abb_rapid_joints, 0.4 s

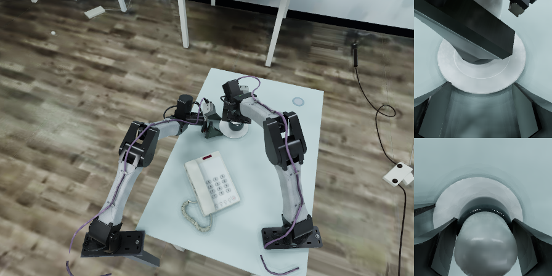R joints 20 130 102 -33 17 27, 500 -165 40, 53 -13 -84, -20 -98 2, 72. L joints -27 153 109 19 60 23, 488 -90 18, 2 -98 -21, -100 -2 -2, 80. Camera -144 -31 905, 54 0 -84, -3 -100 -2
T_ROB_R: MoveAbsJ [19.9,130.2,101.6,-33.3,17.5,26.8], vmax, fine, tool0;
T_ROB_R: g_MoveTo 72.4;
T_ROB_L: MoveAbsJ [-26.6,153.5,109.5,19.0,59.7,22.9], vmax, fine, tool0;
T_ROB_L: g_MoveTo 80.4;

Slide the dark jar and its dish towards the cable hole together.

T_ROB_R: MoveAbsJ [15.3,124.9,93.7,-29.8,12.4,20.9], vmax, fine, tool0;
T_ROB_R: g_MoveTo 61.5;
T_ROB_L: MoveAbsJ [-32.5,157.4,114.4,19.3,51.9,18.5], vmax, fine, tool0;
T_ROB_L: g_MoveTo 79.7;
